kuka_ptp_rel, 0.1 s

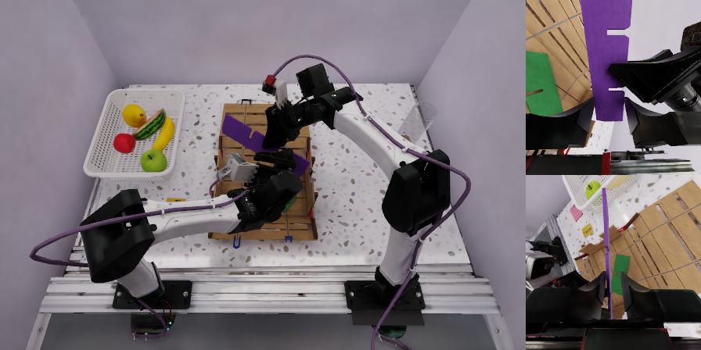R joints 27 110 98 -40 -41 -11, 365 0 193, 13 79 -60, 82 -42 -38, 30. L joints -63 96 57 6 -57 -101, 312 -35 175, 96 -2 -29, 27 -31 91, 61. Camera -118 14 850, 50 0 -87, 0 -100 0

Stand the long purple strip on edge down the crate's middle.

R: PTP_REL {A1 -0.01, A2 0.08, A3 0.00, A4 0.01, A5 -0.06, A6 -0.06}
R: GRIP(30.1)
L: PTP_REL {A1 0.00, A2 0.06, A3 -0.08, A4 0.13, A5 0.00, A6 0.00}
L: GRIP(48.9)
